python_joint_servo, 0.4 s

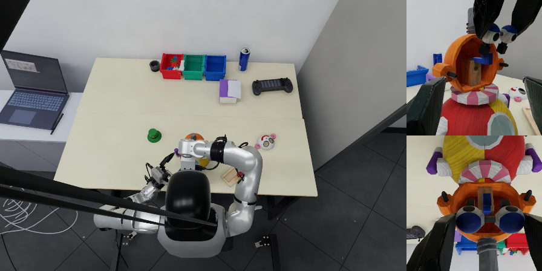R joints -139 -36 100 -6 17 -4 71, 268 18 231, 40 -3 -92, 7 100 0, 53. L joints -13 66 -58 -22 -36 -49 14, 240 74 182, 69 -66 30, -69 -72 0, 65. Camera -110 -47 1058, 47 3 -88, 2 -100 -2
right.servo_j([-2.431, -0.629, 1.747, -0.110, 0.290, -0.065, 1.243])
right.gripper.move(0.053)
left.servo_j([-0.225, 1.155, -1.015, -0.384, -0.633, -0.859, 0.247])
left.gripper.move(0.065)

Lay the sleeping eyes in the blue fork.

right.servo_j([-2.415, -0.608, 1.773, -0.129, 0.253, -0.034, 1.216])
right.gripper.move(0.012)
left.servo_j([-0.229, 1.156, -1.016, -0.386, -0.636, -0.857, 0.247])
left.gripper.move(0.064)
